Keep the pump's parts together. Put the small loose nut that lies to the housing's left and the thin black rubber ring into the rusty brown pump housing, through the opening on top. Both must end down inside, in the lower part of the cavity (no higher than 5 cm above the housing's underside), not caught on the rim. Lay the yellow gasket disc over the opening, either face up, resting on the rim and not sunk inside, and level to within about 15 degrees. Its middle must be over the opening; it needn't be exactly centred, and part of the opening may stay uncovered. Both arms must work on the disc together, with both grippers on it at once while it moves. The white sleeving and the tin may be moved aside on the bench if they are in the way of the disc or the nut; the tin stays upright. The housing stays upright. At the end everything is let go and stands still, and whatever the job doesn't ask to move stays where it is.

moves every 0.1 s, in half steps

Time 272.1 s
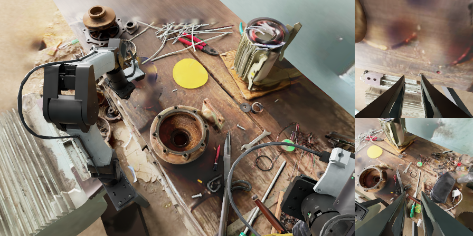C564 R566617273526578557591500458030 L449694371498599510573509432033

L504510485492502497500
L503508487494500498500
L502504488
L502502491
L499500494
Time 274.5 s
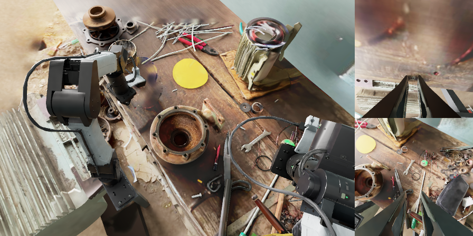C564 R570637293520585548592501461030 L449700366499600500572501431021

R519540576497506500500 L503508500497502500494
R519540579497506500500 L503508500497502500494
R517546569500506500500 L503508500497502500490
R512556556499506502500 L503508500497502500491
R508570532495508503500 L503508500497500500493
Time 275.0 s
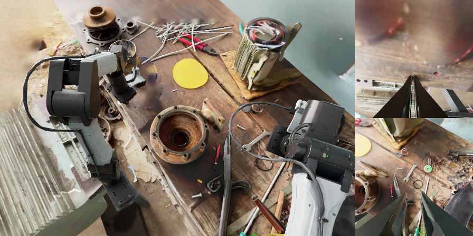C564 R573648307519587546592501461030 L449700366498600499572501431006

R507578526495508503500 L503508500498500499495
R505592517492506504500 L501508498498500499495
R503602512489506504500 L501508498498500499495
R504604514489506504500 L503508500498500499495
R503604515489506504500 L503508500498502499504
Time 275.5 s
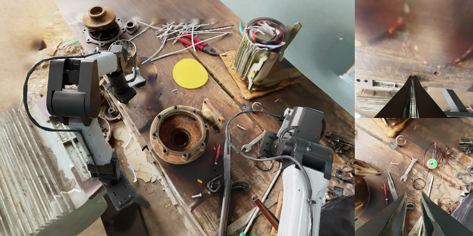C564 R574666308516591539592501461030 L449700366498600499572501431005

R503604515489506504500 L502496484493500499500
R504604514489506504500 L502484468484500500500
R503596512492506504500 L505450458483500499500
R503588510493506502500 L509416453480500499500
R499576504496506502500 L522372466492502497500
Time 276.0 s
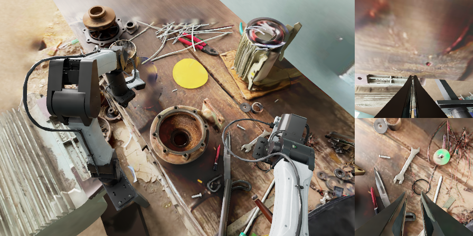C564 R574684309513594532592500461030 L449697360498599489572493431006

R499566502497506500500 L533334480505502497500
R498554496496506502500 L552326483518500494500
R497542495496506502500 L563334481521494493500
R498530496496506502500 L589382456518492494500
R497524495496506502500 L608418438515492494500
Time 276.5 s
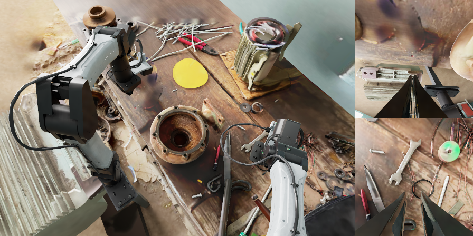C564 R574690308513594531592500461030 L459673360500600497570498429006

R498520496497506500500 L626446416513494493500
R497518495496506502500 L627462407512492492500
R497518495496506502500 L624472402512490492500
R497516495496506502500 L625472407512490492500
R497516495496506502500 L622472410513494490500
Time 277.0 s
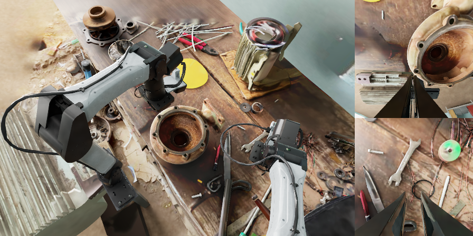C564 R574691309513594531591501459030 L489668339502600501563499423006

R497514495 L621472415513500490500
R498510496 L598470437514502488500
R500504497 L581470462514504488500
L552472493513498487500
L534474509513494487500
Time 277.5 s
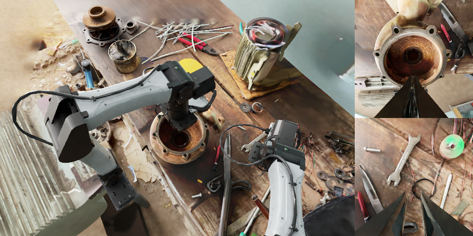C564 R574693308513595529591501458030 L503668325502600500557499418006

L523474516513494487500
L522472517513494487500
L522472517513496487500
L522472517513496487500
L519476515512498489500
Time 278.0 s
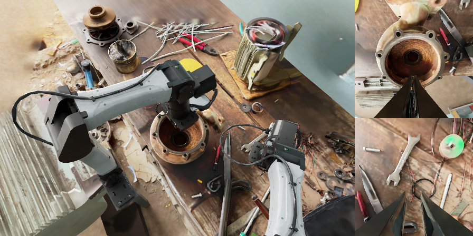C564 R574693308513595529591500458030 L505667326504600502559499420006

L513482510509500492500
L508486506507500495500
L503488502505500497500
L502490501
L499494502
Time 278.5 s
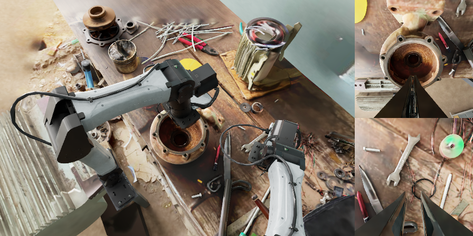C564 R574693308513595529591500458030 L506665327507600505560500420006

hold
hold
hold
R501502506501498498500 L518510512505500491500
R503506510505498497500 L537518524512500482500
R501520508 L543548526515500478500
